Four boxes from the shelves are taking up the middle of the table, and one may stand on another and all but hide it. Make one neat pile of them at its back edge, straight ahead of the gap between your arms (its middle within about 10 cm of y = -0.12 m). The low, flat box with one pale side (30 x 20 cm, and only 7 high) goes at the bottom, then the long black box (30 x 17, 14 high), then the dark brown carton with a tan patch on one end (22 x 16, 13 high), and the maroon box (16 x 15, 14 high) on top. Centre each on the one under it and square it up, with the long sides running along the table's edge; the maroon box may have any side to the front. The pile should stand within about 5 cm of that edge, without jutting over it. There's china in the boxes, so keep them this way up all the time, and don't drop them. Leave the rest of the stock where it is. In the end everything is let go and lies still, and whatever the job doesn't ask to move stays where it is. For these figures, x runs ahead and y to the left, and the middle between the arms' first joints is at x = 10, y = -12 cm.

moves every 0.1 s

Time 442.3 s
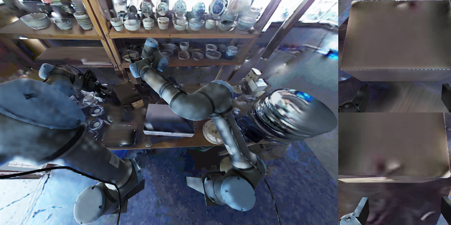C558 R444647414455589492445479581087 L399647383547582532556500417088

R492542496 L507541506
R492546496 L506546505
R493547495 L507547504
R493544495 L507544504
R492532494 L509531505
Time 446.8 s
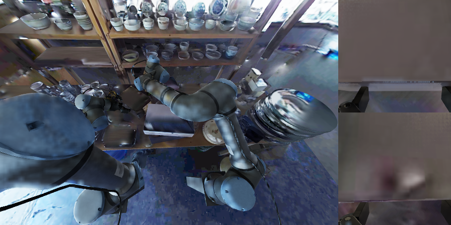C558 R449667397459589478422479559087 L427667366534582546580500440088

R501506500 L500503499
R502505502 L499502497
R503505503 L498502496
R506504507 L494501493
R509503510 L492500490
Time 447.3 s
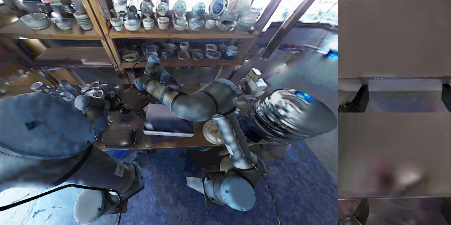C558 R450667398459588477422479559087 L426668365535582546580500440088

R513502515 L488500485
R516501517 L487499483
R513502514 L489499487
R509503510 L493499491
R505504504 L497501496
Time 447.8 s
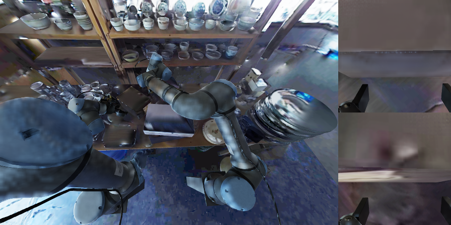C558 R454666403459588477422479559087 L422667360535582546580500440088

R504504503 L498501497
R503504501 L499502499
R503504501 L499502499
R503504501 L499502499
R503504501 L499502499
R502503502
R502502501
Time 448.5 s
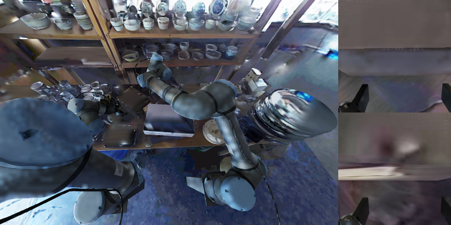C558 R455667404459588477422479559087 L422667359535582546580500440088

hold
hold
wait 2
R501497501 L500497500
R503495501 L500495500
R510484504501502500500 L500480500
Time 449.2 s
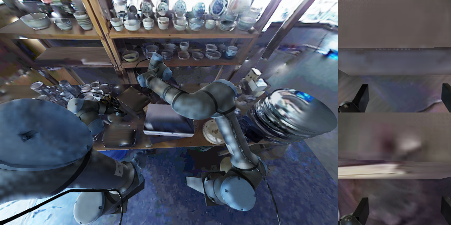C558 R455667404460588477422480559087 L422667359535582545580500440088

R517473507501504500500 L499467501
R529457511500507500500 L503449505500501500500
R536448513500508500500 L507443508500502499500
R544441516500510500500 L522448520498506499500
R546441517500510500500 L533460529497509498500
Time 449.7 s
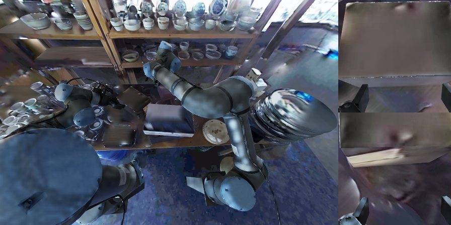C558 R470647410457589482429480567087 L426646363537582543577498437088

R553453520500512500500 L548479543495514497500
R557463521500512500500 L554490549495516495500
R566482524500514500500 L561498555494518495500
R570493525500515500500 L562499555494518495500
R573505527500516500500 L563500556493518496500
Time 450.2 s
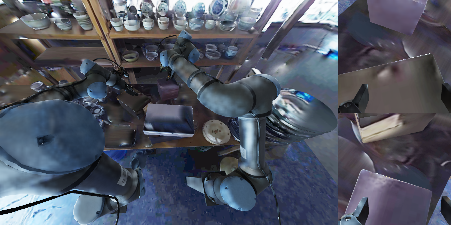C558 R498636420455589491445480581087 L451642386551582524559487420088

R573508527501516500500 L563500555494518495500
R571512526500515500500 L561500554494517495500
R569512525500515500500 L558500552494516495500
R556509520500512500500 L548500542495513497500
R545510516500510500500 L539500534496511497500
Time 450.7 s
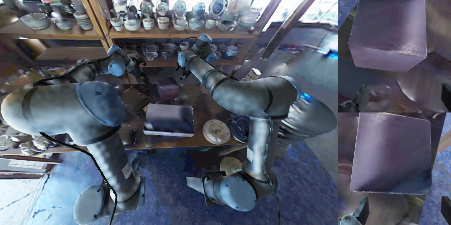C558 R528640431454589502464479591087 L475642408560580503537476410088

R525507509500506500500 L523500519498507498500
R515505506500504500500 L513500511499504499500
R504503502 L505500502
R502503501 L503499501
hold
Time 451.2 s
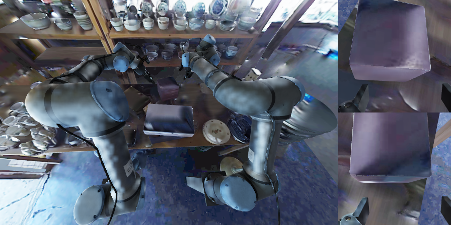C558 R533642433454589504468479592087 L480642412561579499532474409088

hold
hold
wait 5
R499502499 L501503500
R498504499 L501505501
R496516498 L504517502
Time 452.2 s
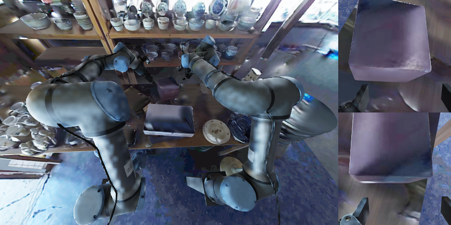C558 R533643433454589504468479592087 L480642412561579499532474409088

R494526497 L506527503500501500500
R493541496500501500500 L508540503
R492546496 L508546503
R492546496 L508547502499501500500
R492542496 L508543502
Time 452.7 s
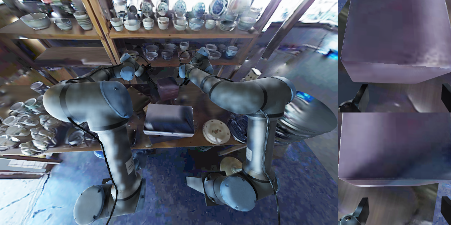C558 R529660431454589505469479593087 L483661414561579498531474409088

R491530496 L509530503
R490521496 L510520504
R490509496 L510509503
R491504496 L509503503
R494501497 L506500502
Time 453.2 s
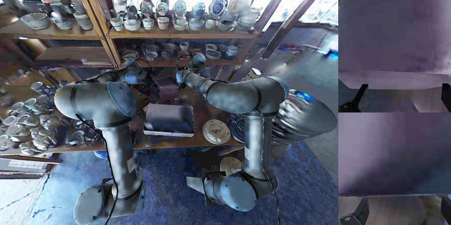C558 R525668430454589505469479593087 L487667415561579497531474409088

R495500498 L504500502
R498497499 L502499501
R498496499 L502497501
R498492499 L502493500
R498488500 L501489500
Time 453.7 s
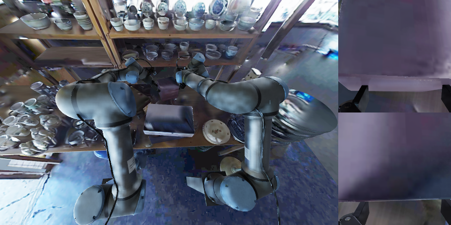C558 R525667429454589504469480593087 L488667415561579497531473409088

R498484500 L501486500
R498483500 L501485501
R498487500 L501488501
R498491500 L501492501
R498494500 L501495501
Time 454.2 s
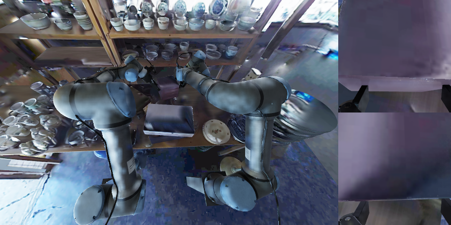C558 R525664430454589504469480593087 L488664415561579497531473409088

R498495500 L501496501
R498495500 L501496501
R498495500 L501497500
R498496499 L501497500
R498497499 L501498500
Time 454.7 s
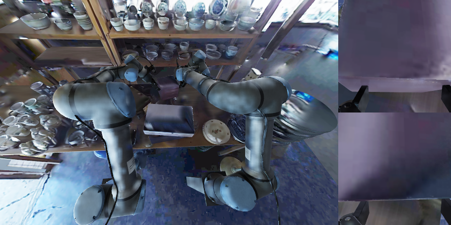C558 R525663430454589504469479593087 L488663416561579497531474409088

R498497499
R498498500
R499498500
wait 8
R500498499 L502498499
R501497498 L504497499
R508493492500501500500 L511494495501501499500
R515491487500502500500 L517492491501502499500
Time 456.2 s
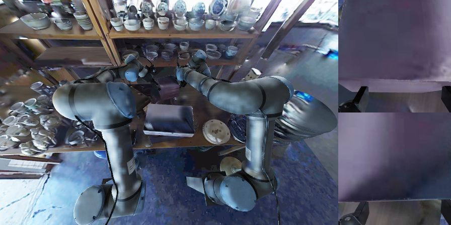C558 R526662428455589505469479593087 L490662415561579497530474408088

R529488478500504501500 L530488483501504500500
R538487473500505501500 L538487478500505500500
R550489465500506501500 L549490472500506500500
R554491462500507500500 L553494470500507500500
R558497459500507500500 L557498467500507500500
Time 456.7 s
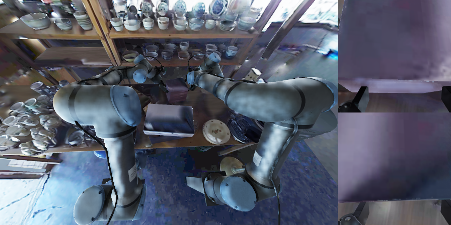C558 R546658414455589509478480595087 L509658404560579492522474406088

R558499458500507500500 L557500467500507500500
R559502458500507500500 L558503466500507500500
R559503458500507501500 L558504467500508500500
R557505459500507501500 L557505468500507500500
R556506459501507501500 L556506468500507500500
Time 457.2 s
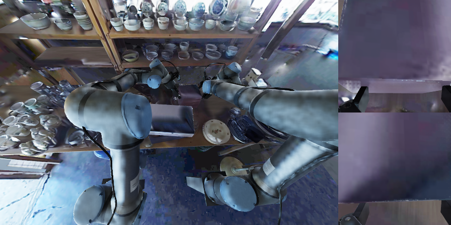C558 R573660396456589513489480597087 L534659389559579486512474404088

R549507465501506500500 L549510472500506499500
R542508469500505500500 L542512476500506499500
R527509480500503500500 L528513484500504500500
R519510486 L520513489
R508509494 L509512495
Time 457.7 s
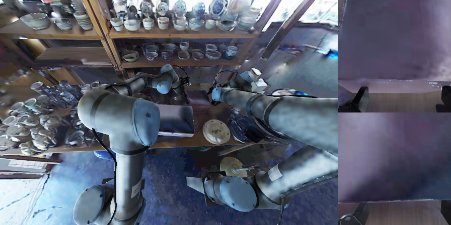C558 R588663385457589516494479598087 L549663381558580482505475403088

R504508497 L505510497
R500506499 L500507499
R500504500 L500505499
R502503500 L498503499
R504502500 L496503499
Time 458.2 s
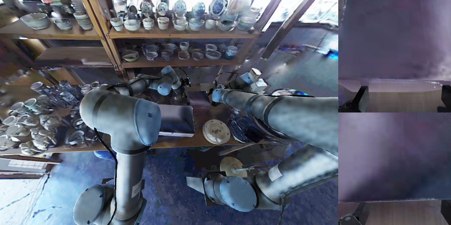C558 R588665385457589516494479598087 L549665380558579482505474403088

R509501500 L491502500
R512500500 L486501500
R518500500 L480499500
R521499501 L478498499
R518499501 L482498500
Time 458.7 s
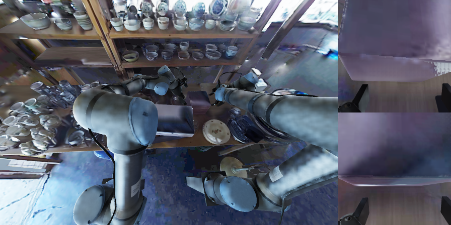C558 R595664385457589517494479598087 L543665380558579482505474403088

R512500500 L488499500
R504501499 L494501500
R503502500 L496501500
R501502500 L497501500
R501502500 L498501501
L498501501
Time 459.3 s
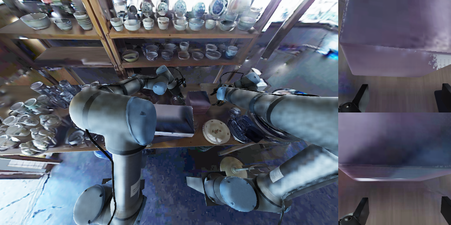C558 R596664385457589517494479598087 L541665380558579482505474403088

L498501500
hold
hold
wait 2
R500498500 L500497500
R500495500 L499495500
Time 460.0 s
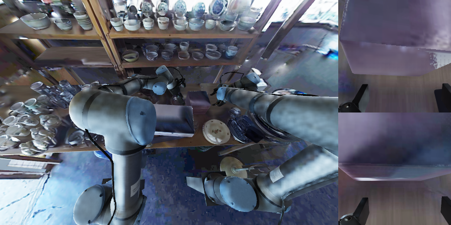C558 R596665385457589516494479598087 L541665380558579482505474404088

R500481500 L496481498
R500468500 L492468496
R500447500 L487445492501501501500
R500436500 L484433491502501502500
R498428498500501500500 L478427487503502503500
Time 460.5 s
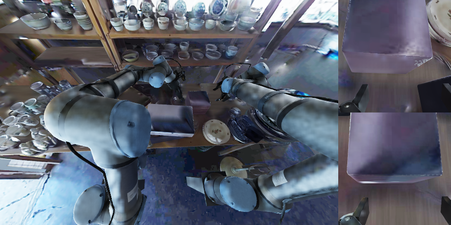C558 R596646385457589516494480598087 L536645377556581482505475403088

R496430494 L474431485503502503500
R487444481498502498500 L462447477504502505500
R479457470497502497500 L453460471505502506500
R467477453496503496500 L439481462506503508500
R462488444495503496500 L434491459506504508500
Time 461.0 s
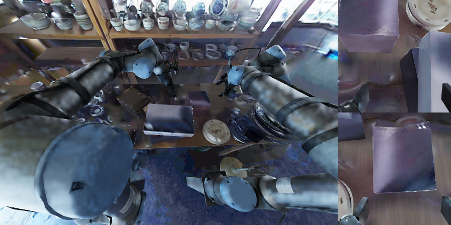C558 R588626372460591514497484599087 L516626364548586486503482402088

R456497437494504495500 L429499456507504509500
R456498437494504494500 L429499455507504509500
R455499436494504494500 L427500455507504509500
R456499436494503495500 L428500455507504509500
R457500438494503495500 L430500457507504509500
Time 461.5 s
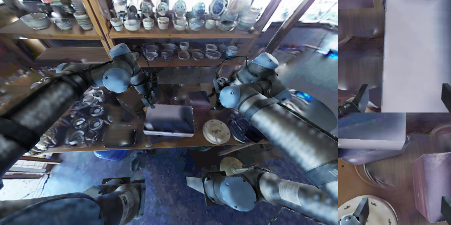C558 R568626344469595507502494600087 L484626344535593493498493400088

R459500439494504495500 L433500458507504509500
R467500450495503496500 L444500466505503507500
R474499460496503497500 L455500472504503505500
R485500477498501498500 L475500484502502503500
R491500487 L486501491
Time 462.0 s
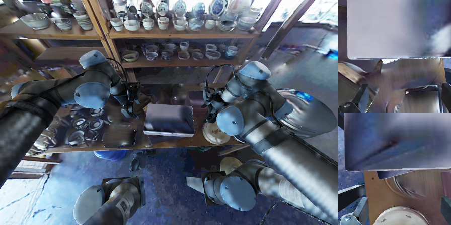C558 R556626326474597502506500600087 L463626331526597498494500400088

R498501496 L497501497
R499500498 L498501499
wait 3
R499502500 L501503500
R498505500 L501505500
R495518502 L505517500
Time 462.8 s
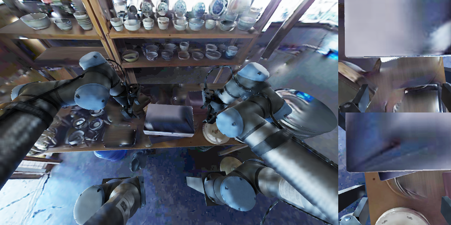C558 R555627325474597502506500600087 L463627331526597498494500400088

R493528503 L508528500
R490541503 L511541499500499500500
R490545502 L512545499
R489540501 L513539499
R488530500 L513530500
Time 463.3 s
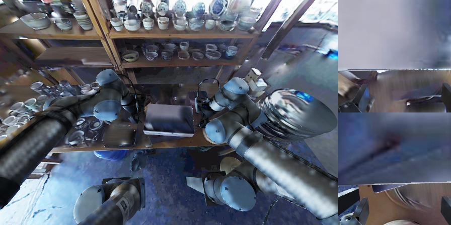C558 R551643326474597502506500600087 L467643331526597498495500400088

R488515500 L512515500
R490508500 L511508499
R494501501 L508501499
R495500501 L506501499
R497499501 L503499500
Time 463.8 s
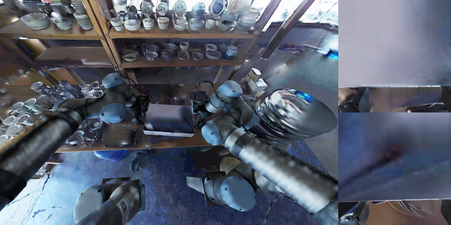C558 R548646326474597502506500600087 L470646330526597498495500400088

R498498501 L502499500
R499494501 L501494500
R499490500 L501491500
R499487500 L501487500
R499486501 L502487500
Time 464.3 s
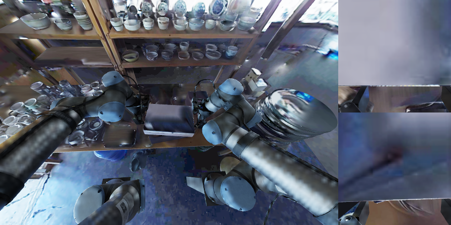C558 R548644326475597501506500600087 L471643330526597498495499400088

R498490501 L502490501
R498493501 L502494501
R499497500 L501498501
R499498500
hold
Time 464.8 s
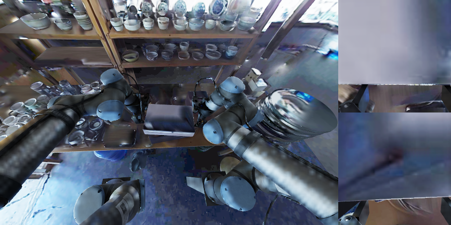C558 R547641326474597502506500600087 L471642330526597498495500400088

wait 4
R500501500 L501501500
R501503500 L499503500
R503505500 L498505500
R506507499 L494507499
R508507499499499500500 L492507499
R506509498 L493509497
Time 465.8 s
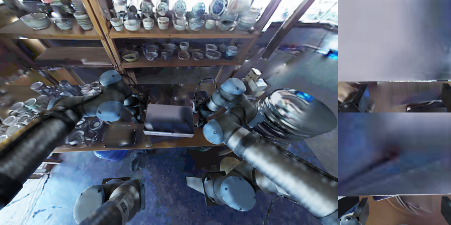C558 R548643326474596502505500600087 L469643330526597498495500400088

R504511498 L497510496
R499510498 L502510496
R496508499 L504507497500499500500
R495505499 L506504498
R496504499 L505503498
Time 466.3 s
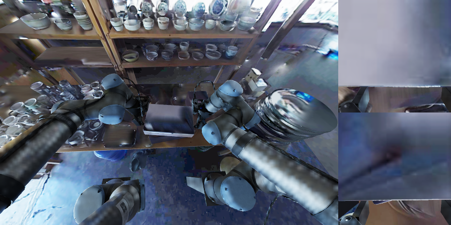C558 R547646326474596501505500600087 L471646329526597499496500400088

R498502499 L503500499
R498500499 L502500499
R499496499 L501495499
R500492499 L501491500
R500488500 L501488500
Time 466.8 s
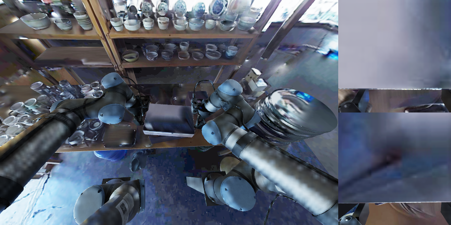C558 R547644326474597501505500600087 L471644329526597499496500400088

R500488500 L501488500
R500491500 L501492500
R500495500 L501495500
hold
hold
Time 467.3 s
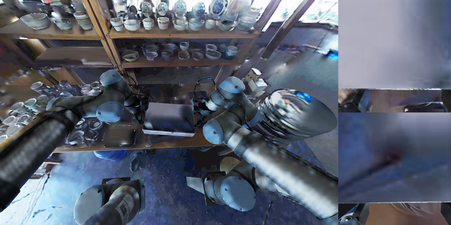C558 R547641326474597501505500600087 L471641329526597499496500400088

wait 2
R500499502 L501499501
R499499504 L501499503
R499497513500499500500 L500497511
R498495520 L499495519
R498491536 L499491534500499500500
R497489545500499500500 L498489543
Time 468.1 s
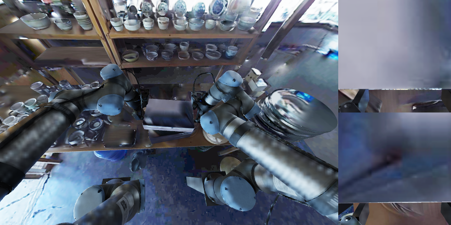C558 R546639335474597501504500600087 L470639338526597499496500400088

R496487559500498500500 L498488554500498500500
R495487563 L497488558
R495490567500498500500 L497490562500498500500
R495493566 L497492562
R495496567499498500500 L498496562500498500500
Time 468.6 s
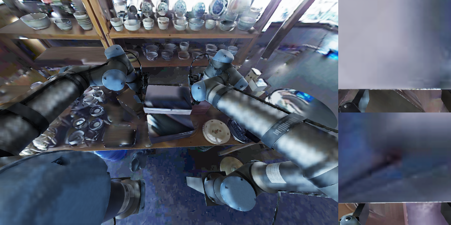C558 R544634364474597501502500600087 L469634364526597500499500400088

R495498568499498500500 L498499563
R495500568 L498501563499498500500
R494501568500498500500 L498501563499498500500
R494501568500498500500 L498501563
R494502568500497500500 L498502563500498500500
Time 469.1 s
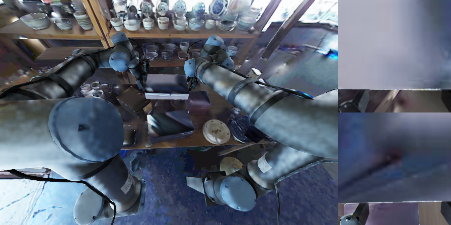C558 R542634395475597500499500600087 L467634393525597500502500400088

R494502567 L499502563
R494502567499498501500 L499502563500498499500
R494507562499498501500 L499507559
R495512558 L500512555500498499500
R495526544 L500526542
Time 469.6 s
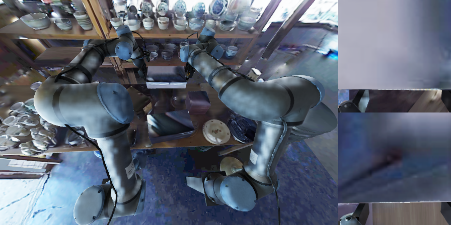C558 R540636423474597499496500600087 L465636420526597501505500400088

R496536534499499500500 L501535532
R497553517 L502552517
R497559510 L503559510
R498566502 L504566502
R498567500 L504566500
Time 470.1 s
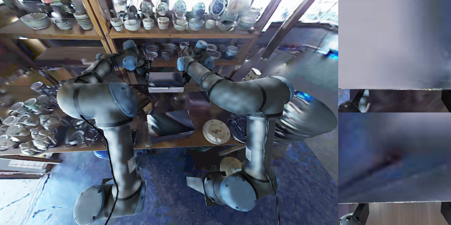C558 R540659431474597499495500600087 L464659427526597502505500400088

R499561499 L504560499
R499555498 L504554499
R498541499 L504540499
R498532499 L504532499
R498519499 L504519499
